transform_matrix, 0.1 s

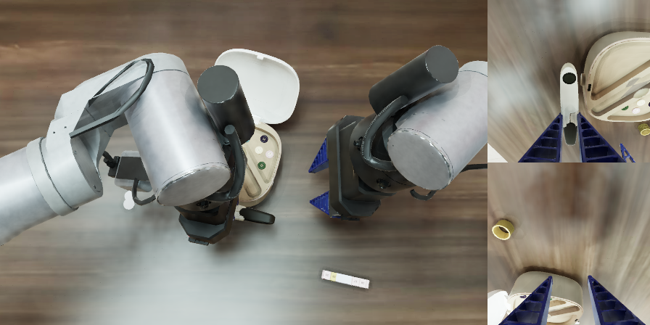R 358 -107 56, 5 27 -96, -100 0 -5, 40. L 323 6 77, -3 -13 -99, 97 -24 0, 17. Camera 150 1 866, 28 -2 -96, -1 -100 1
right matrix: 0.012 -0.999 0.047 0.358 -0.963 0.001 0.270 -0.107 -0.270 -0.048 -0.962 0.056; gripper: 0.040
left matrix: 0.237 0.971 -0.032 0.323 0.962 -0.239 -0.134 0.006 -0.138 0.001 -0.990 0.077; gripper: 0.017

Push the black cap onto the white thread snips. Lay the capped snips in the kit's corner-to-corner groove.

right matrix: 0.000 -1.000 0.031 0.383 -0.967 0.008 0.255 -0.117 -0.255 -0.030 -0.966 0.054
left matrix: 0.328 0.944 -0.045 0.333 0.935 -0.331 -0.131 0.006 -0.138 0.000 -0.990 0.078; gripper: 0.000
